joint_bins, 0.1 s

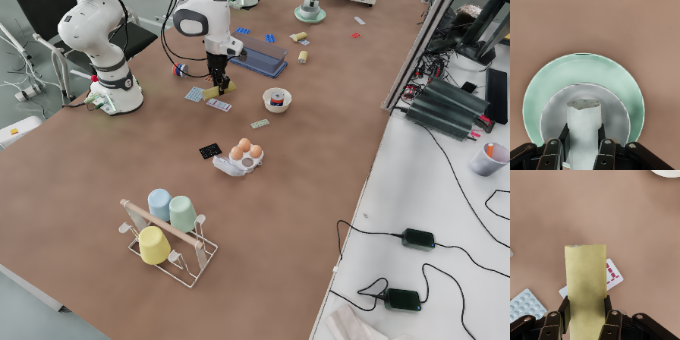R joints 13 -4 15 -157 1 152 -31, 344 -344 82, 0 -1 -100, 86 -51 0, 39. L joints 5 -3 1 -156 1 153 -14, 398 568 81, -1 -1 -100, 33 -94 0, 32. Camera 884 -1138 848, -24 54 -81, 89 46 4

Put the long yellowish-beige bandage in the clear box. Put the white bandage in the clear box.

130 124 131 131 130 122 140 0 127 121 125 127 127 122 127 0
